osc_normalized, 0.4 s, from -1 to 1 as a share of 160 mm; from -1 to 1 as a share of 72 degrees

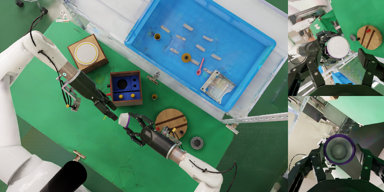R 361 -29 321, -2 94 -35, -83 -21 -52, 67. L 351 27 347, -7 -85 -52, 39 45 -80, 78. Camera 329 -141 1539, 13 10 -99, 60 -80 0

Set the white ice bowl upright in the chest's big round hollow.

[0.000, 0.000, 0.000, 0.000, 0.000, 0.000, -0.16, -0.002, 0.009, 0.007, 0.000, -0.001, 0.000, -0.66]
